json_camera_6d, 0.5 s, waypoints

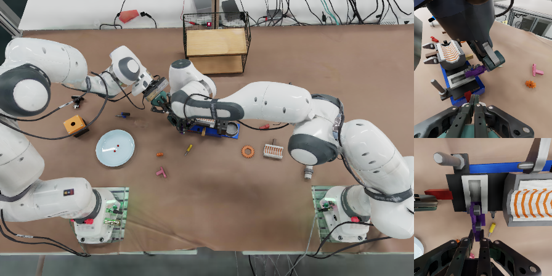R -112 -32 1042, -5 63 78, 97 21 -11, 12. L -169 -116 1075, 56 67 50, -64 73 -25, 0. Camera 1055, -2 -33 -94
{"right": {"position": [-0.112, -0.032, 1.042], "rotation": [0.227, -0.752, 0.619, 0.973, 0.205, -0.108], "gripper": 0.012}, "left": {"position": [-0.169, -0.116, 1.075], "rotation": [0.529, 0.175, -0.830, -0.639, 0.726, -0.254], "gripper": 0.000}}

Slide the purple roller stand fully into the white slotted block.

{"right": {"position": [-0.113, -0.029, 1.041], "rotation": [0.227, -0.749, 0.622, 0.973, 0.201, -0.114], "gripper": 0.000}, "left": {"position": [-0.167, -0.119, 1.089], "rotation": [0.530, 0.178, -0.829, -0.634, 0.732, -0.248], "gripper": 0.000}}
